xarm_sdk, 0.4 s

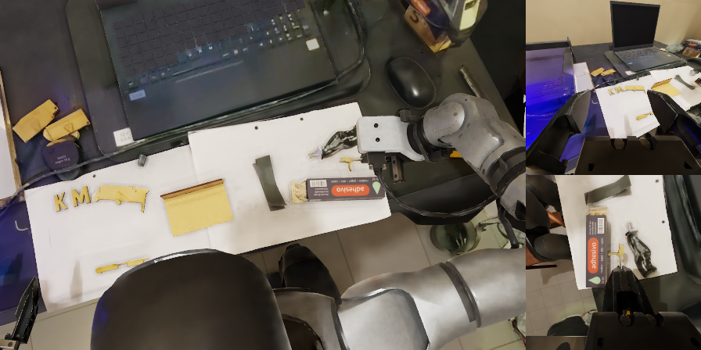R 201 -248 53, 10 49 -87, 97 -24 -3, 1. L 161 277 148, 88 -38 -28, -38 -92 4, 80. Camera 72 -39 736, 21 -7 -97, -28 -96 0
right.set_servo_cartesian([200.9, -248.2, 52.7, -178.3, -29.8, 75.5])
right.set_gripper_position(8)
left.set_servo_cartesian([160.5, 277.3, 147.6, 171.7, -73.8, -14.5])
left.set_gripper_position(850)

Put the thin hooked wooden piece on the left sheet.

right.set_servo_cartesian([202.9, -245.9, 55.8, -178.5, -29.9, 75.6])
right.set_gripper_position(0)
left.set_servo_cartesian([160.5, 277.1, 147.8, 172.0, -73.8, -14.8])
